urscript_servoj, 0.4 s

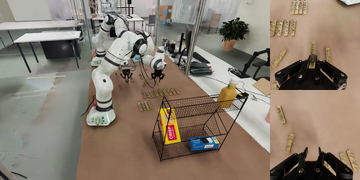R joints 12 33 21 -110 -8 151 -35, 549 -148 67, 6 17 -98, 95 -31 0, 46. L joints -33 36 -33 -118 29 163 6, 234 -93 71, -2 -32 -95, -100 2 2, 22. Camera 41 -1402 865, 17 81 -57, 98 -21 0
servoj([0.2172, 0.5816, 0.3697, -1.9270, -0.1476, 2.6426, -0.6159]) # right
rq_move(124) # right
servoj([-0.5825, 0.6208, -0.5768, -2.0580, 0.5009, 2.8391, 0.1128]) # left
rq_move(192) # left

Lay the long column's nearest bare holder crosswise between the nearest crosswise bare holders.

servoj([0.4392, 0.4103, 0.2938, -2.2878, -0.1488, 2.9481, -0.2076]) # right
rq_move(123) # right
servoj([-0.4194, 0.2770, -0.6720, -2.5905, 0.4815, 3.0535, 0.0373]) # left
rq_move(255) # left
